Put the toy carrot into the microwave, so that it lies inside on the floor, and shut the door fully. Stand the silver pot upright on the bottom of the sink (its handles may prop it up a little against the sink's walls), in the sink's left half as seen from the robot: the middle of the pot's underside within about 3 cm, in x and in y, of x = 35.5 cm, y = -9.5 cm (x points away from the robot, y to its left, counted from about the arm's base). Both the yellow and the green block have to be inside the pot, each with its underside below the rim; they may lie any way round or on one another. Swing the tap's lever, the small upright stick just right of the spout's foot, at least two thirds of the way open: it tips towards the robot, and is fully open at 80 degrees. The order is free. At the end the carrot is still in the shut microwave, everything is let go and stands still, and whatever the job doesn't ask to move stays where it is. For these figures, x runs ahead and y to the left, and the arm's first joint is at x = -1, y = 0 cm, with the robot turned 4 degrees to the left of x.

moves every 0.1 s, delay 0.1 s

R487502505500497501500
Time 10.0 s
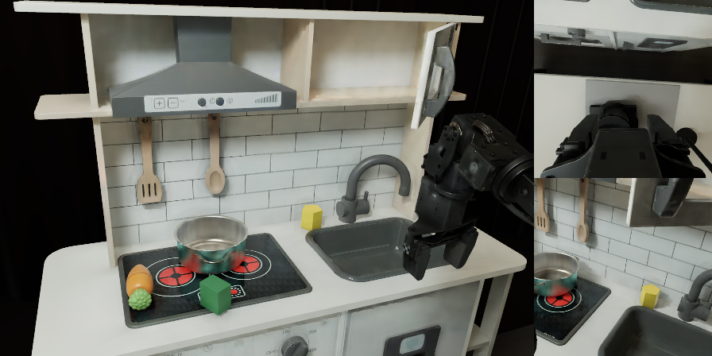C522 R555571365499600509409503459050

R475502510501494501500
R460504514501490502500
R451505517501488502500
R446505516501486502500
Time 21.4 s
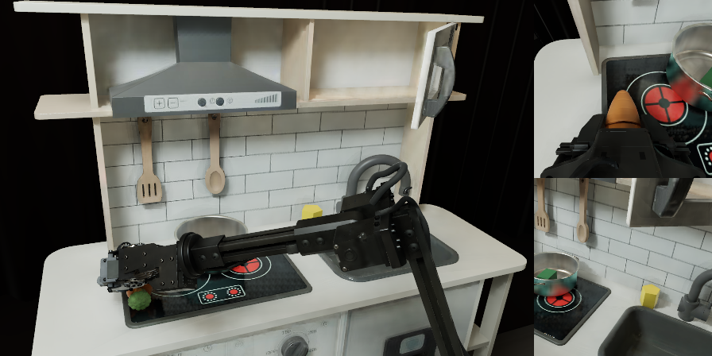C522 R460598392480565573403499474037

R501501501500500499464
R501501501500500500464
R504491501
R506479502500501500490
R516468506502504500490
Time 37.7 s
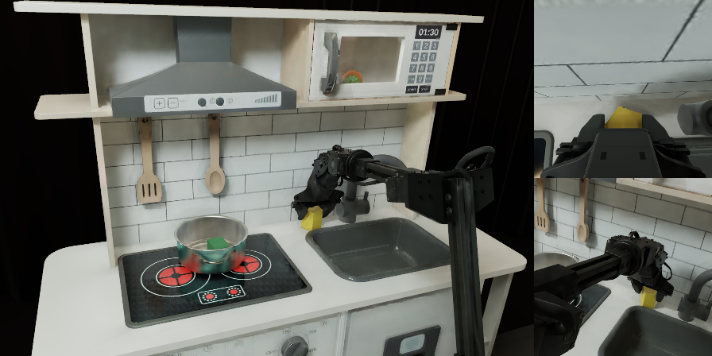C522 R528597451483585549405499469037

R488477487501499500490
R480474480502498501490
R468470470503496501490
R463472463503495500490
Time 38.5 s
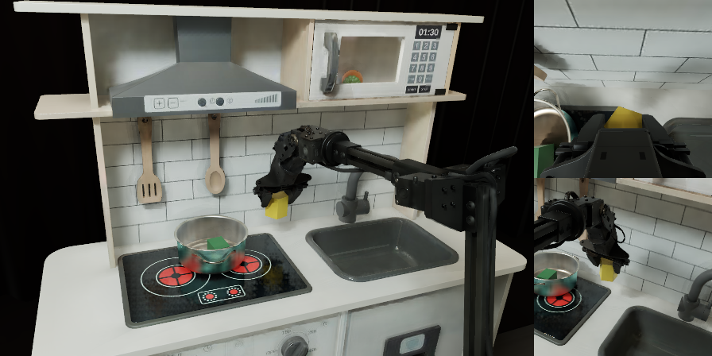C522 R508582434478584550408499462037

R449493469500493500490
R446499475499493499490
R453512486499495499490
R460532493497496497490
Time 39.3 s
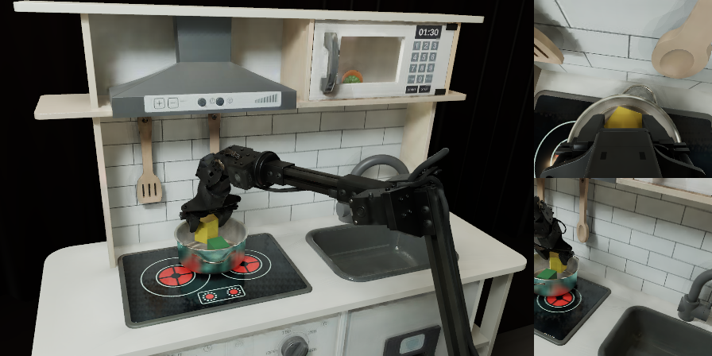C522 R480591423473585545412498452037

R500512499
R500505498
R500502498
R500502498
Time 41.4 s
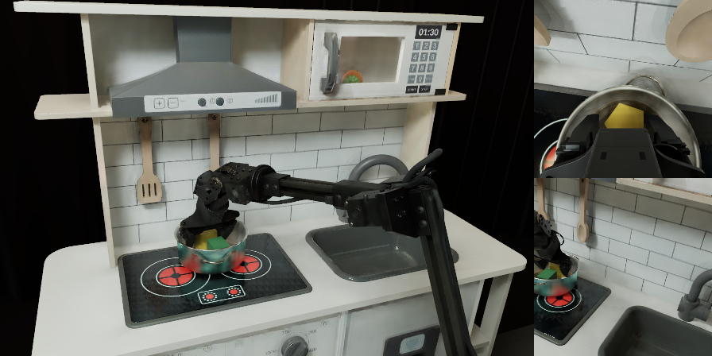C522 R480596422475586545412499452049

R503473502500500500500
R507475503
R520477506499500500478
R532477508498501499478
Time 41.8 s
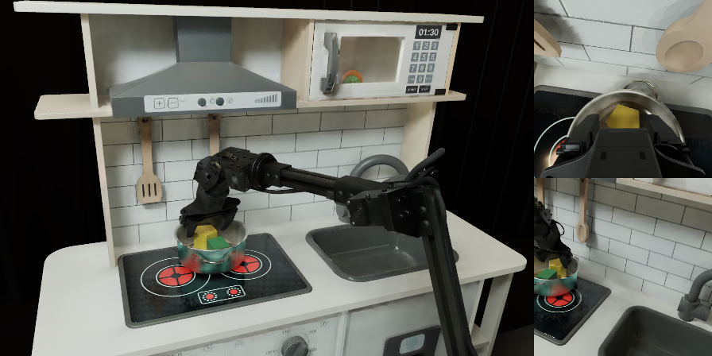C522 R482589422476587543413500451040

R538484511497502499488
R538492511497502500500
R526501508498502500500
R515506505
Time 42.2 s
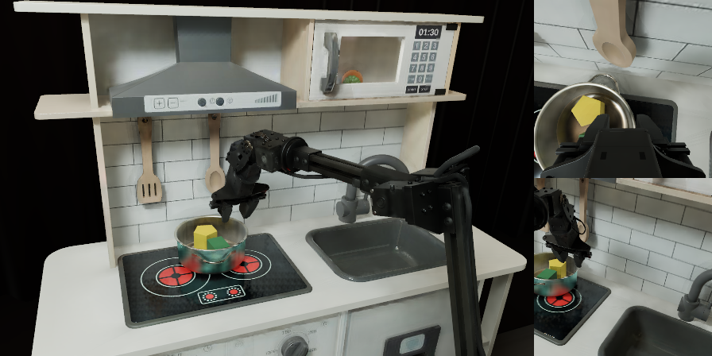C522 R495587426479589540411500454028

R506503501
R502499500
R502496502
R501496501
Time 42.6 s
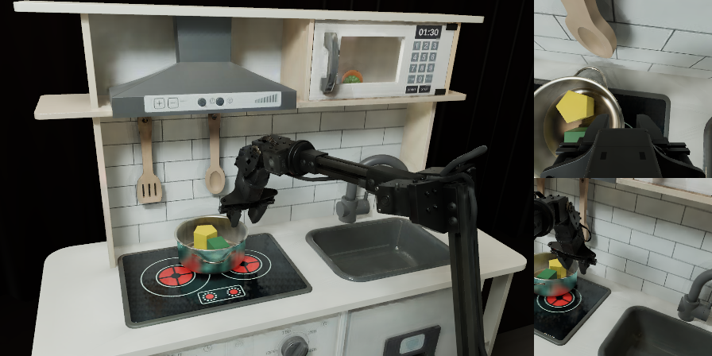C522 R496588425480590539411500454028

R501497501
R501496501
R501496501
R501496501
R501496501
R501496501
R501498502
hold
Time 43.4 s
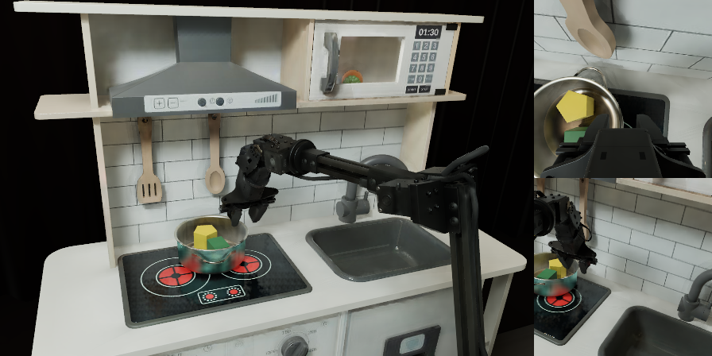C522 R496588425479589539411500454028

hold
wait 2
R499507500
R498516500499499500500
R499520498
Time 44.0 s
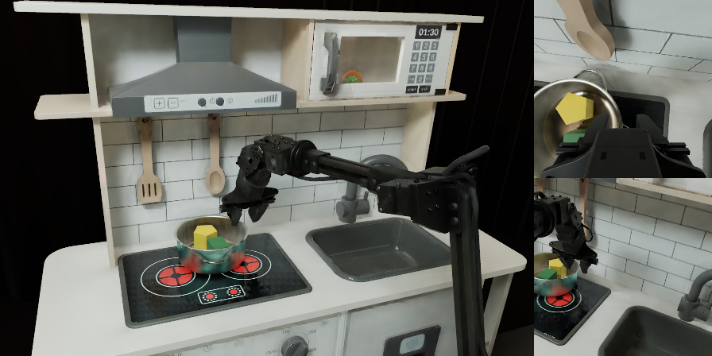C522 R496589426478589540412499453028

R499519499
R500513499499500499472
R500506500499500499472
R500505499499500499486
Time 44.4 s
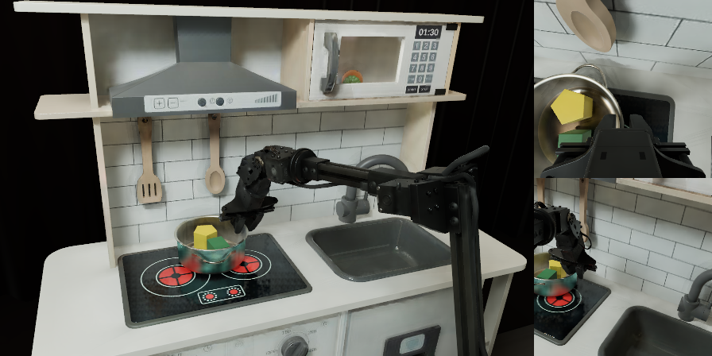C522 R496592425477588541412499453011

R500505499499500499493
R500505499499500499493
R500505499499500499493
R499503490
R497501479
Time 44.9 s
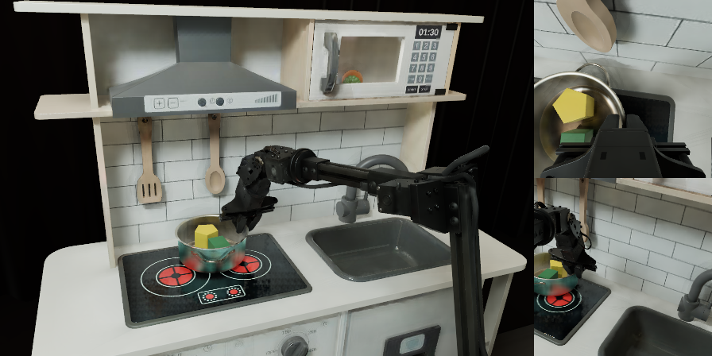C522 R496592425476588541412498452008

R508497477499502499493
R516493477499503499493
R531490484499506499493
R540485490500509499493
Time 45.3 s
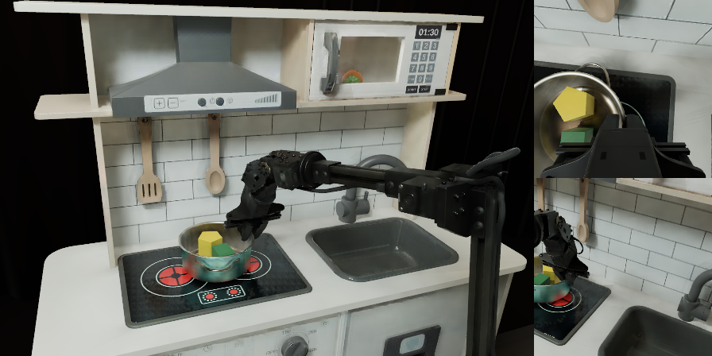C522 R501592417479590539411499455008

R548482499501512500493
R553481506502514501493
R554484511502515501493
R554488512501515500493
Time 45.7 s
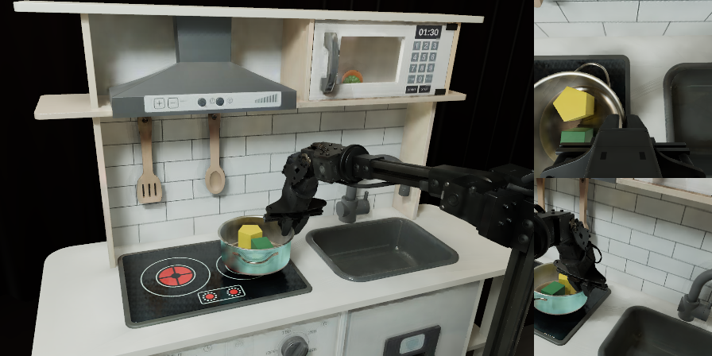C522 R521586418486589543404499471008

R554491513500514500493
R553493513500514501493
R553495514501515501493
R553498514500515500493
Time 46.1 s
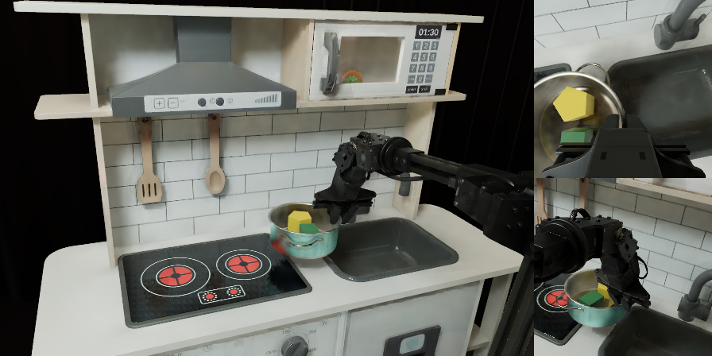C522 R541585424494589545401499489008

R552503514500515500493
R552507514501515501493
R548518513500514501493
R544527513500513500493
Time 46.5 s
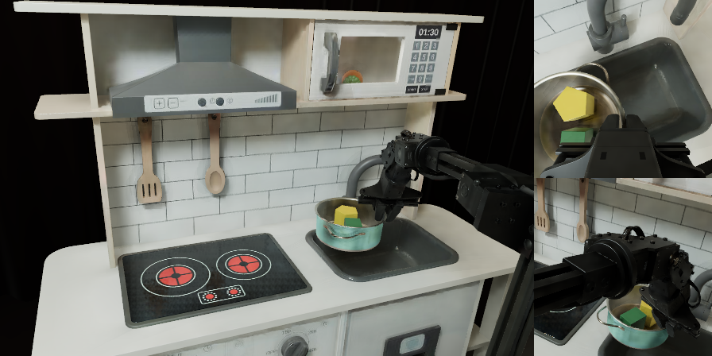C522 R559585428502589546400499505008

R530538507498510500493
R518544502498507500493
R508541500498503500493
R503535499
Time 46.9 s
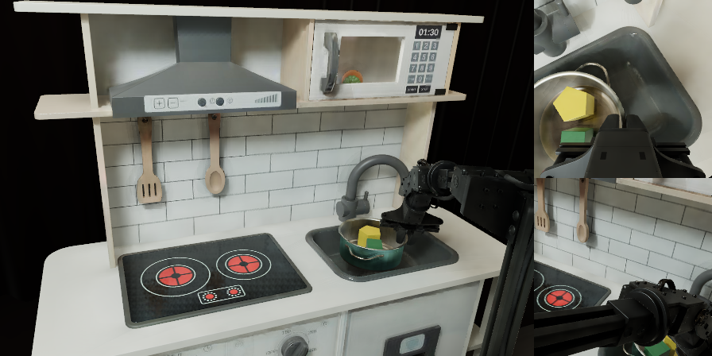C522 R569600431506589546401499516008

R502526499
R501519500
R501511500
R501506499
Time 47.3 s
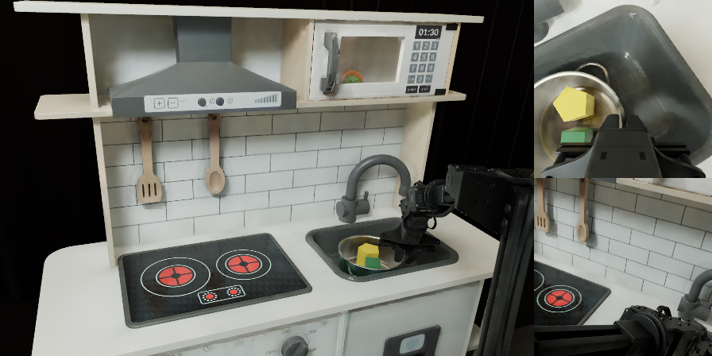C522 R570607431506588547401498516008

R501505499
R501506499
R501506499
R501506499
R501506499
R501505499
R501506499
R501506499
R501506499
R501506499
R501505499
R501505499
R501506499
R501506499
R501506499
R501506499
R501505499
R501506499
R501506499
R501505499
R501506499
R501506499
R501505499
R501506499498501499514
R501506498498501499512
R500506498498501500509
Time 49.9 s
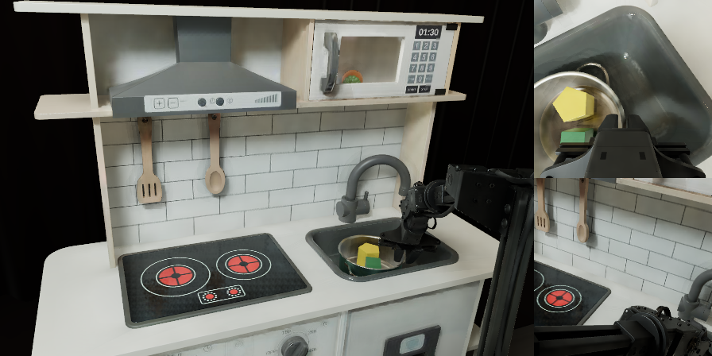C522 R570607431507588546401499517018

R500505499
R500505499
R500505498
R500494498
R500483499
R500476501501499500500
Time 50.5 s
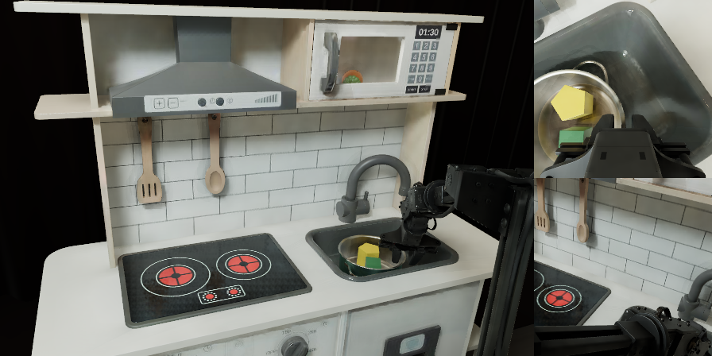C522 R570607430507589544402499517018

R499470505505497501500
R499474507510494501500
R500478510513493502500
R500483512515493503482
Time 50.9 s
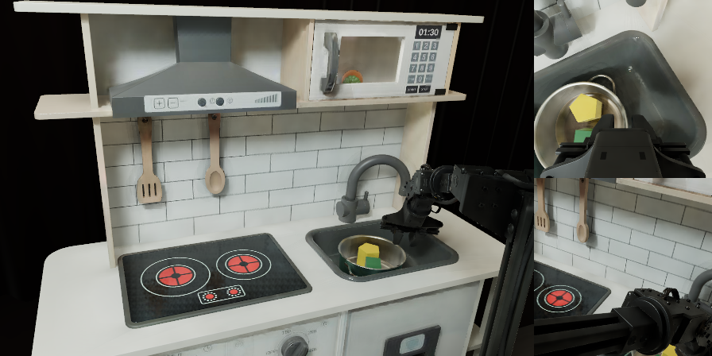C522 R569597434501584554401495509018

R499486513515492502482
R498490511514493502493
R497492511514493502500
R496494511513494501500
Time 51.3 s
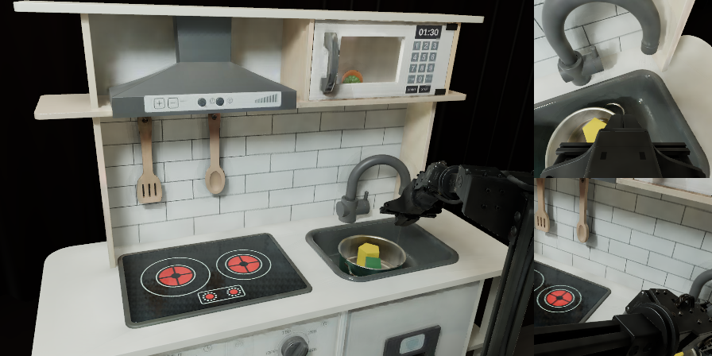C522 R567590440490568573400492494000

R495495511511495501500
R494497511509495501500
R494497512509496501500
R493498513508496501500
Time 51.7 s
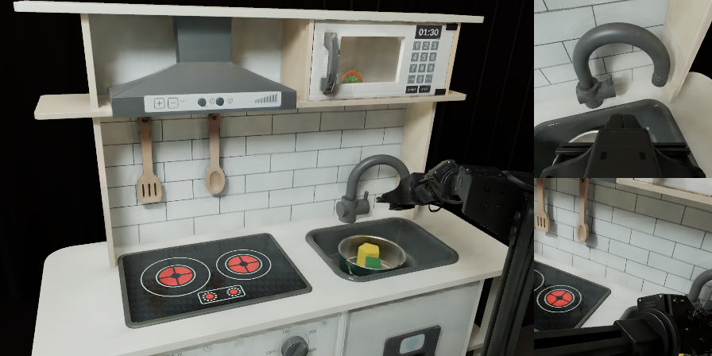C522 R565585444485555582401493486000

R492499514508496501500
R491499516508496500500
R491498517508497500500
R488499518507497500500
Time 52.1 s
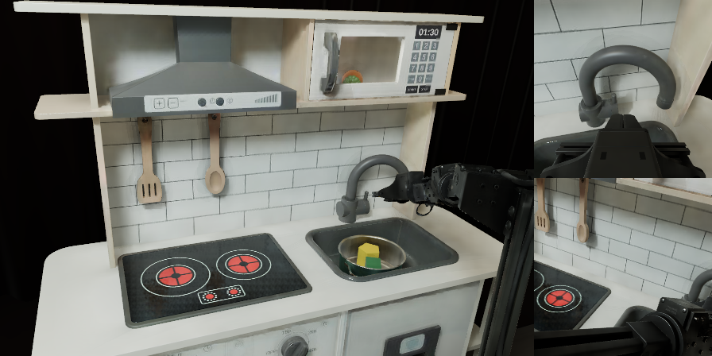C522 R563582450480541589402497480000

R488500518506497500500
R489503517503497500500
R490504516501498501500
R493504510
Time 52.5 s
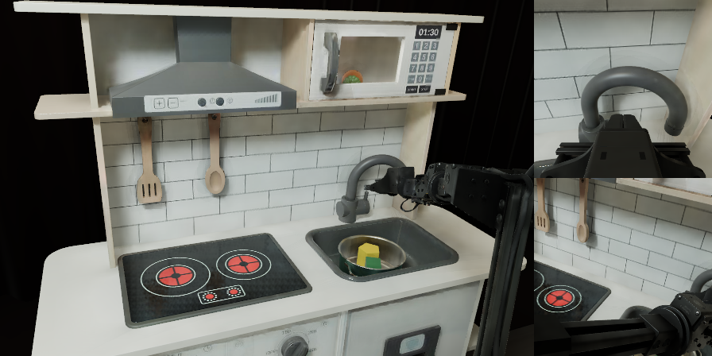C522 R561581456479535591403498478000

R495505504
R497504502
R497503502
R496503502
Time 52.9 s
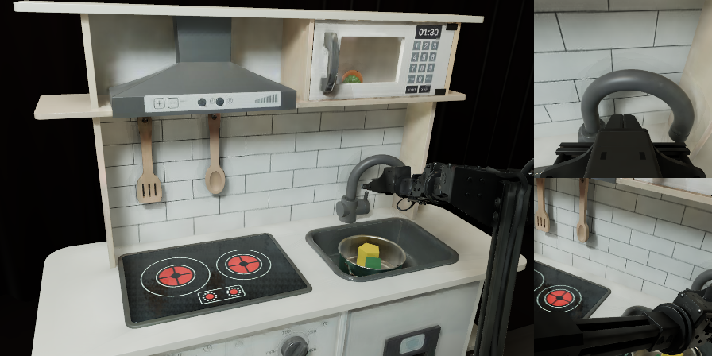C522 R560582457478535591403498477000

R497503501
R497503501
R497502502
R497502502
R497503501
R497503501
R497503501
R497503501
R497503501
R497503501
R497503501
R497503501
R498502501
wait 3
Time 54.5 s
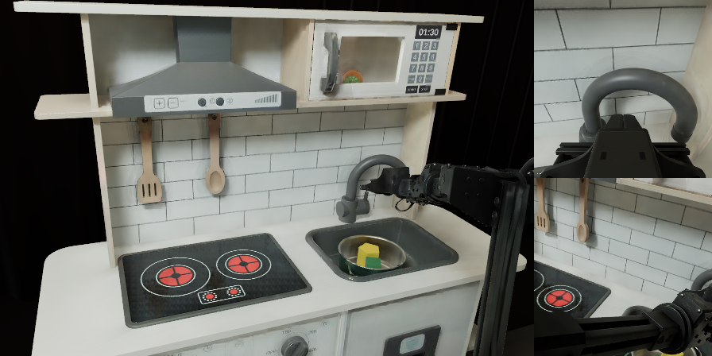C522 R560582457478535591403498477000

R495501508
R491500515
R490502516
R492504514
R495506510
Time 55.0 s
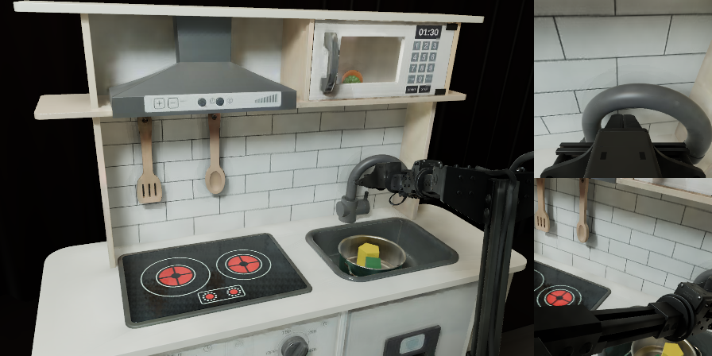C522 R557582463477534591403499476000

R496507508
R498509504
R499511502
R501510499
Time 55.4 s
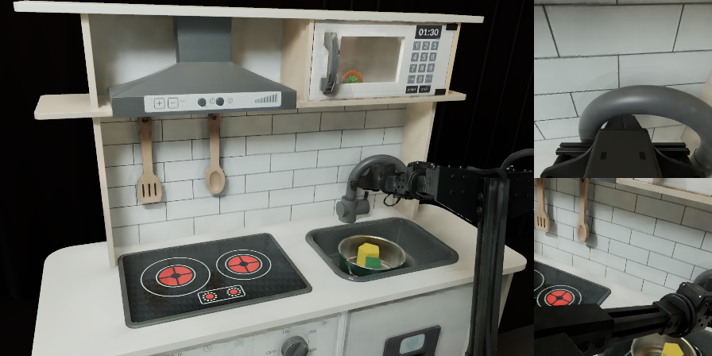C522 R556584466478534591403499477000

R501510497
R502509493498500500500
R503508490497500500500
R505510486495500500500
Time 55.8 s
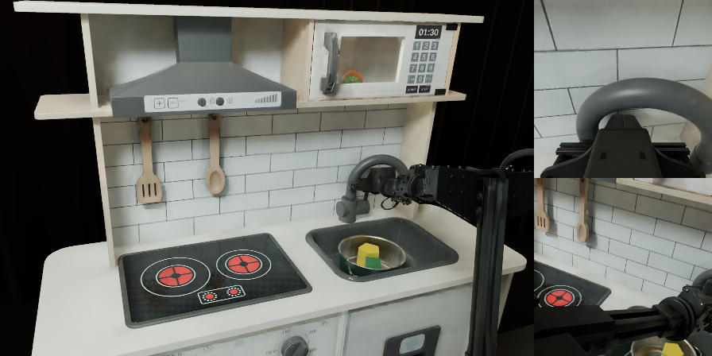C522 R556585464478534592403499477000

R506512485494500499500
R505513487494500499500
R506511490495500499500
R504511492495500499500
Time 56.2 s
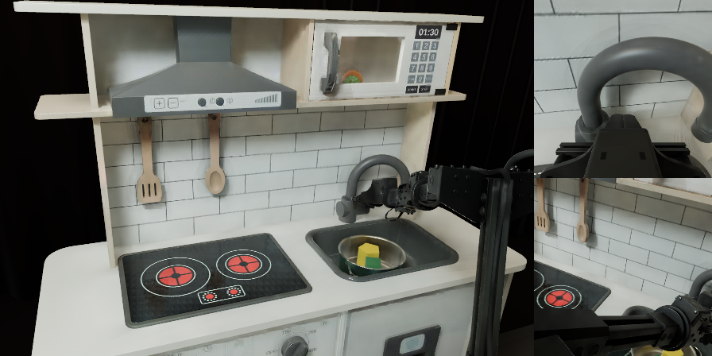C522 R557592460478542588403500476000

R504510493494500500500
R506507490494501499500
R508505486495501499500
R511497477494501499540
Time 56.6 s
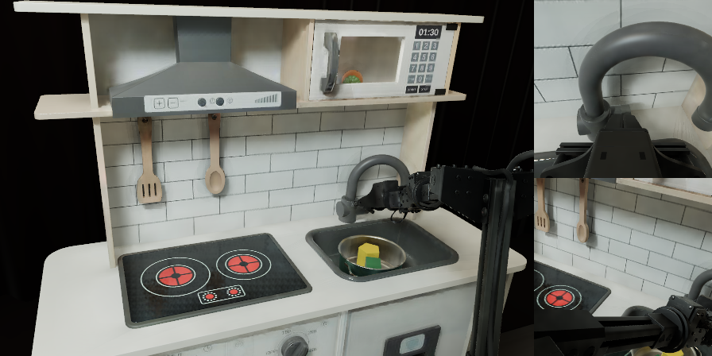C522 R557593458478547586403499476000

R516489470492501498540
R520481464492501498539
R519468461493501498519
R516471466495501498507
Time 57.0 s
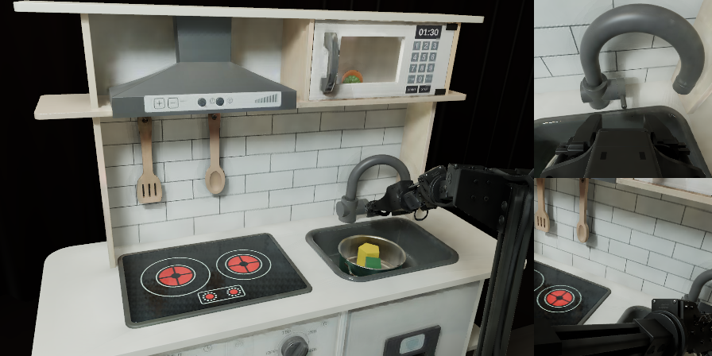C522 R562590446479559578403498476046

R514477473497501498500
R508489484
R505495493
R502500496
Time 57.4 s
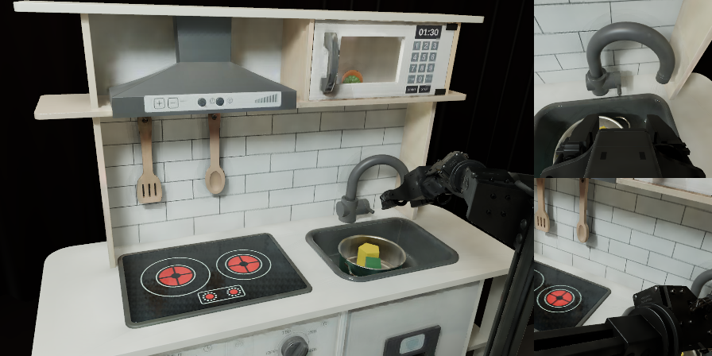C522 R566583438481562576403499476049

R502500496
R502501496
R502501496
R501500497
R501500497
R502500497
R502500497
R501500497
R501500497
R502500497
R502500497
R501500497
R501501497
R502500497
R502500496
R501501497
R501500497
R502500497
R501500497
R501501497
R501501497
R501500497
R501500497
R501501497
R501500497
R501500497
R501500497
R501500497
R501500498
hold
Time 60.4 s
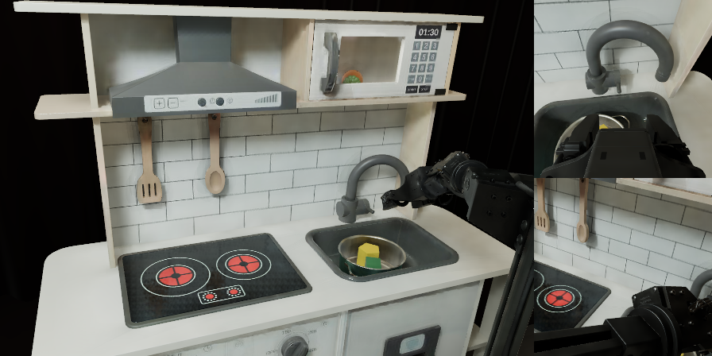C522 R566583438481562576403498477049

hold
hold
hold
hold
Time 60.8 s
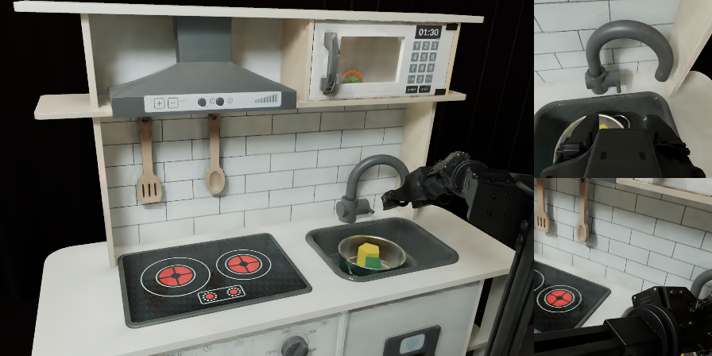C522 R566583437481562576403498477049

done
